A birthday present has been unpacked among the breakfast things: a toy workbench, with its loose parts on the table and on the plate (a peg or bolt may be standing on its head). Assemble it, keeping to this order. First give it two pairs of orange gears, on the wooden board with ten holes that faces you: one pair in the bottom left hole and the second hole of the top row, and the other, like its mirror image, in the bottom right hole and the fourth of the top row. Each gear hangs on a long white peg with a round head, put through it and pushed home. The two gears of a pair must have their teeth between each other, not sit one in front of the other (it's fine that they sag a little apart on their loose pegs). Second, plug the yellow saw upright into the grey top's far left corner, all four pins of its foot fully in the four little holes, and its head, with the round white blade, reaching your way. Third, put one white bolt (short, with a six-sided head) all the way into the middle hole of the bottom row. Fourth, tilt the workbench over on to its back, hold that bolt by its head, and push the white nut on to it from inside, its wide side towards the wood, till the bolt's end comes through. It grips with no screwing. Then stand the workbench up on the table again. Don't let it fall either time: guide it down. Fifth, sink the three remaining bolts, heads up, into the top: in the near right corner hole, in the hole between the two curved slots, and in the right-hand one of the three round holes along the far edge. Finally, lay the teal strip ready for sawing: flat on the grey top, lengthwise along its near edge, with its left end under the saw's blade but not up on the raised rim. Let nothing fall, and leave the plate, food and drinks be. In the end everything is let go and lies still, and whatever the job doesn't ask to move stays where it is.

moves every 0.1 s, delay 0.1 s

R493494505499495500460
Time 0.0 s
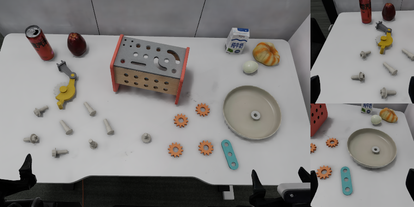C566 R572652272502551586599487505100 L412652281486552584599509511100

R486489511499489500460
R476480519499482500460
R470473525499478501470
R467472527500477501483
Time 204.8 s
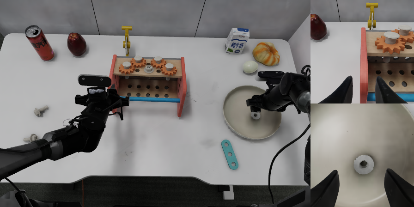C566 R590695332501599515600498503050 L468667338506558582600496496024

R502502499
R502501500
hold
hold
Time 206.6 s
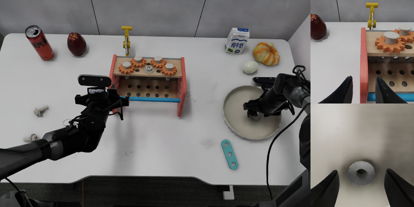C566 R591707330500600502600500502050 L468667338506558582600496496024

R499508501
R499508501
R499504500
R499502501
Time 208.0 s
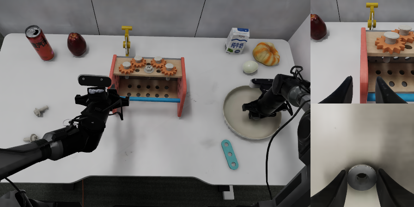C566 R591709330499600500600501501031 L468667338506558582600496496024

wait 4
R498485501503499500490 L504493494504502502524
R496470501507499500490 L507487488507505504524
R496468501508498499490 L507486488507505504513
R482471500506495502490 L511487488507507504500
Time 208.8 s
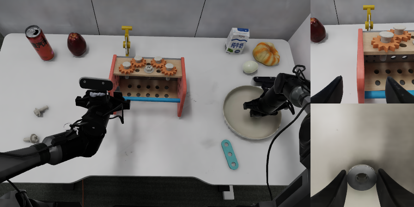C566 R591703332500600506600500501031 L469664335507554584600500492047

R469477498504492504490 L516489487507509504500
R459479497502489506490 L520489485508511504500
R469484496501492504490 L514492490506508503500
R468486494500491505490 L516494491506508502500
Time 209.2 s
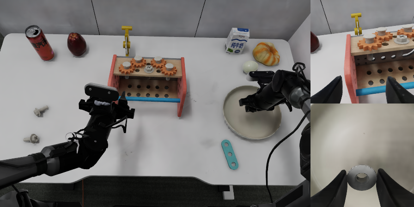C566 R582697332496599510599503510031 L475661330514548586598505481047

R464485494500490505490 L519496490506510502500
R457484493500488506490 L524497487506512502500
R466487494500490505490 L518498490505509502500
R467486493500490506490 L519500489504510502500
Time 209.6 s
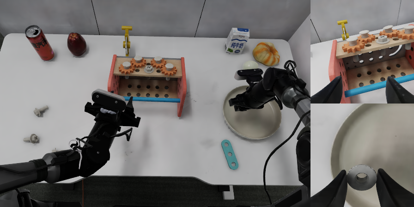C566 R570694331489599509598509520031 L481660326524544587595508470047

R464484492501489506490 L521502488504511502500
R458481491501488507490 L526503486504513502500
R467484493501491505490 L521504489503510502500
R468483490501490506490 L522507488502511502500
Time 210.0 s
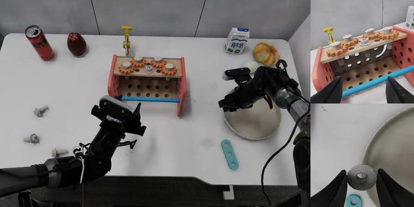C566 R559690330482598508594515529031 L487659322533540586591511460047

R465482488501489506490 L524510485501512503500
R459480486501487507490 L528511482501514503500
R469484489500490506490 L523510486501512503500
R469483487500490506490 L523511485501512503500
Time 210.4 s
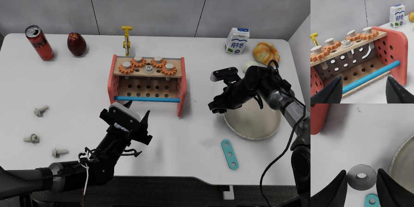C566 R549686327476597506590520540032 L494661317542538582585514450047

R467481485501488507490 L525513484500513503500
R461479482501486508490 L529515480500515503500
R470482485501489506490 L522513485500511503500
R471482483500489506490 L523514485500511503500
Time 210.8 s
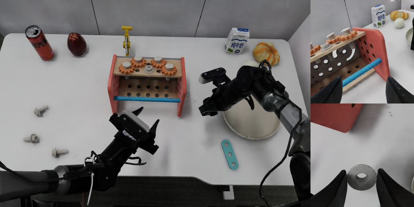C566 R539682323469595503583526549032 L501663312552538577578517439047

R470481481500489507490 L524515485500512503500
R468480480501488507490 L526515484500513503500
R472482482501489507490 L524514485500512503500
R477484484501491506490 L522510492501509502500
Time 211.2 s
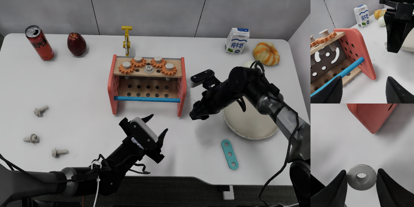C566 R530678318463593499576531558032 L507667307560538570569520431047

R481486485500492505490 L519507498501506501500
R484487487500493504490 L518504501501505500500
R487488489501494504490 L516502503501504499500
R489489490501494504490 L513502504501503499500
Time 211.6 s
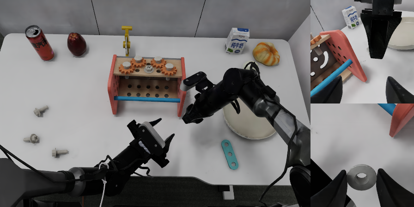C566 R525675314460591496571534562032 L512669306564538567564522427047

R490489491501495503490 L511502504
R491490491500495503490 L510501504501501499500
R491490491501495503490 L510501505501501499500
R491490491501496503490 L510500505
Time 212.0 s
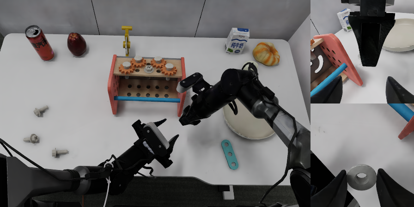C566 R523674313458591495568535564032 L515670305566537566562523425047

R494492493501496502490 L507499505
R496493495501497502490 L505499505
R498494496 L503499505
R498494496 L503500505
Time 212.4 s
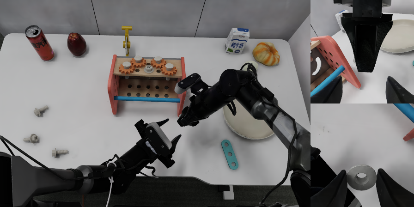C566 R521673312457590495567535566032 L516670306566537565562523425047

R498494496 L502499504
R498495497 L502499504
R499496497 L502499503
R499498498 L501500502
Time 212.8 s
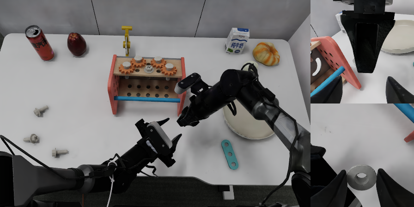C566 R521672311456590495565536567032 L517670306566536566562522425047

R499499498
hold
hold
hold
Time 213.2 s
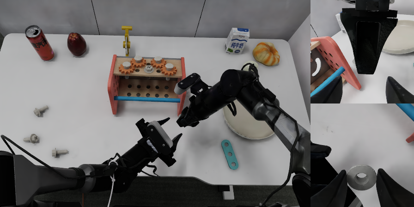C566 R521672311456590495565536567032 L517670307566536566562522425047

hold
L506502506501501501500
L510504510
L510504510
L510505508
L509506506
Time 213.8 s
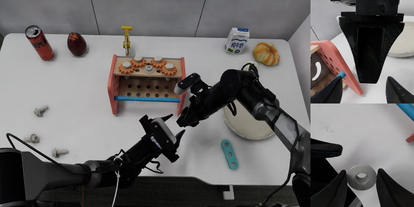C566 R521672311456590495565536567032 L520670310566535567562524426047

L508506505
L505505503
L505505502
L505506503
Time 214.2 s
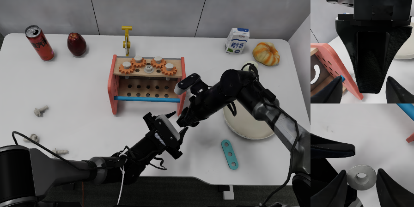C566 R521672311456590495565536567032 L522671312566535567562524426047

L506506503
L506506503
L504505501
L502504500
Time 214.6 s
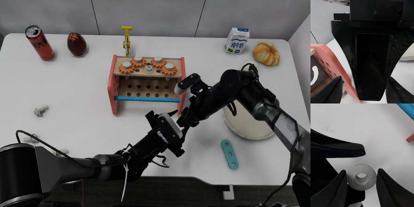C566 R521672311456590495565536567032 L523672314566535567562524426047

L501504498
L501503498
L501503498
L501503498
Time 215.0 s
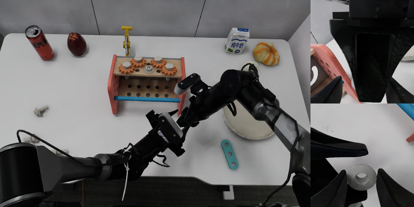C566 R521672311456590495565536567032 L524672314566535566562524425047

L501502498
hold
hold
hold
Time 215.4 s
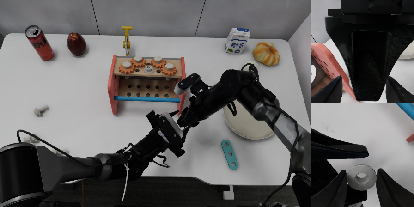C566 R521672311456590495565536567032 L524673313566537566562523425047

L500500500501499500460
L500500500501499500460
L499500501501499500467
L499499501501499500470
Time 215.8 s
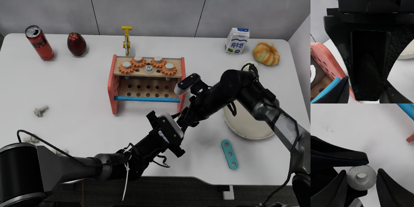C566 R521672311456590495565536567032 L524673313566537566562523425031

L499500501501499500470
L499500501501500500470
hold
hold
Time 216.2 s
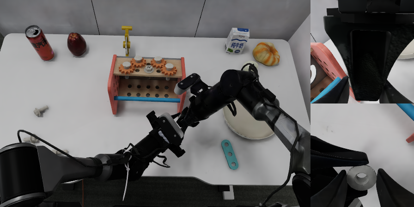C566 R521672311456590495565536567032 L524673313566536566562524425031

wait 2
R501500500499500500518
R501500500499500500518
R501500500499500500515
hold
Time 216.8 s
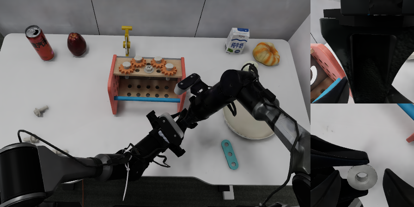C566 R521672311456590494565536567048 L524673314566535566562524425031

hold
hold
hold
R504489503504502501500
R508478505508504503500
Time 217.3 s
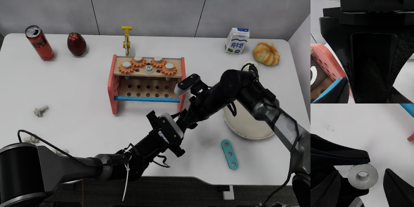C566 R521671310456590494565536567048 L524673314566536566562524425031

R498474515509503506500 L492502506497496498490
R487476524509501507500 L484503513496492496490
R484485522506500506500 L484503513496492496490
R479491525505499506500 L481501515496491495490
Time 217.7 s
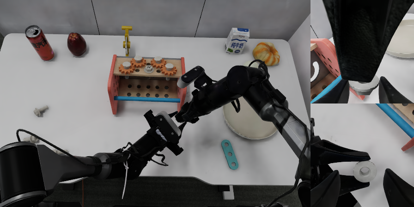C566 R519663315450587503564534569048 L521675316563537568566521427031

R475494528504497506500 L478500517496489494490
R470494534505496507500 L474500519496488493490
R476495526504497505500 L480497515497490493490
R477495527505497505500 L479496515497490493490
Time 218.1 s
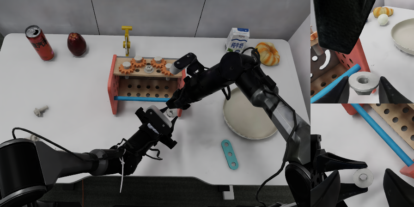C566 R512662325445583504560536572048 L514677322557538572574514434031

R477494531505497505500 L477496516497489492490
R474493536506496505500 L473497517497488492490
R480496526505496504500 L478497514498490493490
R480498527505496503478 L478497513498490493490
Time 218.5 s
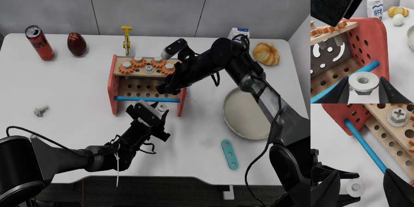C566 R505660336440580508556535575048 L507677327552538577581507442031

R480499530506496503478 L476497514498489493490
R477499536507495503489 L472497515497488492490
R483500526505496502500 L478496512498490493490
R483504526506497501500 L477497514498489492490
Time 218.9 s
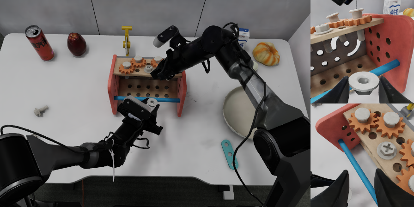C566 R500660346438578510552531579027 L499678331545539580587500451031

R481508528507497500500 L474499517499488492490
R482509527507498499500 L475499516499488492490
R488516522504499498500 L484502521499491494490
R495519517 L494505523500494496490
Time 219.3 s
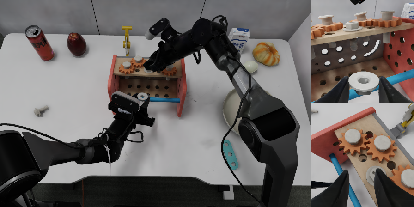C566 R495662354437577512550528582027 L492679336539538584592492462031

R498519514500500498500 L501506523500497498490
R500514510 L504502517
R501507507 L506500514
R502502503 L507501513
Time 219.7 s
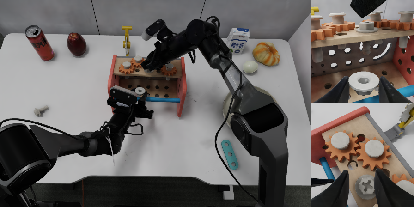C566 R493667357438577511550529581027 L492681342536538585593491464031

R502500503 L508501512
R502501502 L508502511
R502501502 L507501510
R501501502 L507501510
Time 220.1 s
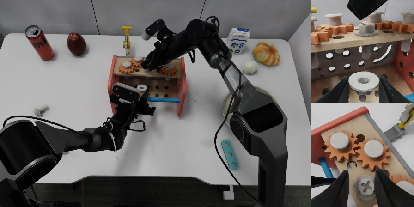C566 R494667357438578512550528582027 L493683345537538585593491464031

R501501502 L506501510
L506501508
L505500506
L504499504
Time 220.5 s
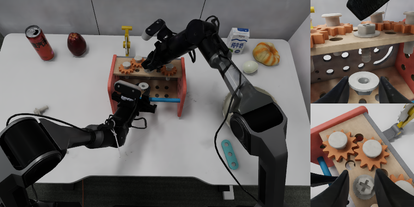C566 R494668357439578512550527582027 L494684347537538585593491464031

L503498503
L503498502
L504498502
L504498502
L503498501
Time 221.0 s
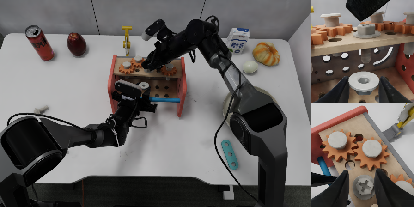C566 R494668357439578512550527582027 L495683348537537585593490464031

L501499501
hold
hold
R502504500499500499500 L503502507
R503507500498500499500 L505505512
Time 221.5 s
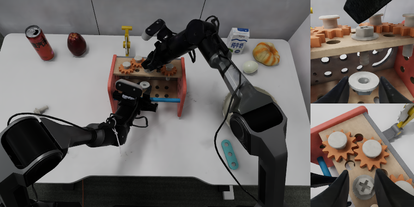C566 R494668357439578512550527582027 L495683348537537585593490464031

R504507500 L505505511
R503507499498500499500 L504505510
R502506498498500499500 L503504509
R502507497497500499500 L503504509
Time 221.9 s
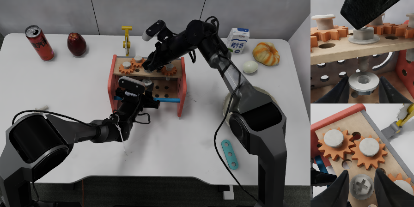C566 R494669358439578511551527582027 L497685352537537585593490464031

R502508497497500499500 L503503508
R502507497497500499500 L503502506
R502508496497500498500 L501501504
R502510495496500498500
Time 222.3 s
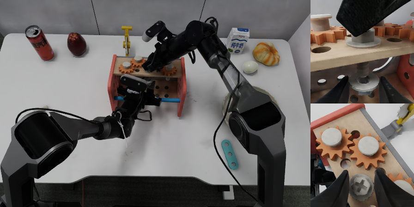C566 R494670358439579511551528582027 L498686354537537585593490464031

R502510494496500498500
R501508494496500499500
R501506494497500499500
R501505495497500499500
